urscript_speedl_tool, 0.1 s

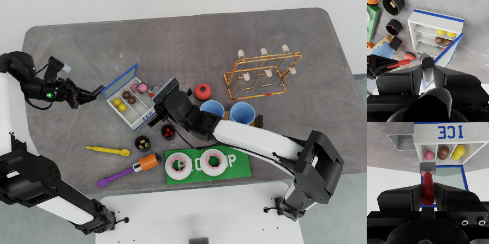R -90 647 318, -59 51 63, -73 -2 -68, 17. L -290 600 308, 61 75 24, -67 33 67, 17. Camera 796, -1 94 35, 100 1 0

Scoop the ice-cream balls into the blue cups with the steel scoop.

speedl(in_tool([0.003, -0.057, -0.189, 0.25, 0.00, 0.15]), a=5) # right
rq_move(254) # right
speedl(in_tool([0.000, 0.000, 0.000, 0.00, 0.00, 0.00]), a=5) # left
rq_move(222) # left
